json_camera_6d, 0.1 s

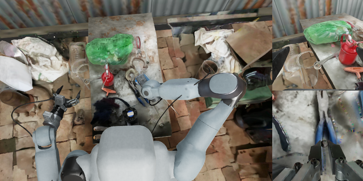R 24 15 1265, -17 7 98, 85 -50 18, 11. L -359 -14 1118, 25 -78 58, 96 26 -7, 101. Camera 1276, 0 -34 -94
{"right": {"position": [0.024, 0.015, 1.265], "rotation": [-0.504, -0.863, -0.030, 0.847, -0.500, 0.182], "gripper": 0.011}, "left": {"position": [-0.359, -0.014, 1.118], "rotation": [0.096, -0.572, -0.815, 0.964, 0.258, -0.067], "gripper": 0.101}}

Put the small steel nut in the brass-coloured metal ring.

{"right": {"position": [0.010, -0.021, 1.274], "rotation": [-0.439, -0.898, -0.022, 0.886, -0.436, 0.155], "gripper": 0.000}, "left": {"position": [-0.359, -0.014, 1.118], "rotation": [0.096, -0.572, -0.815, 0.964, 0.258, -0.067], "gripper": 0.101}}
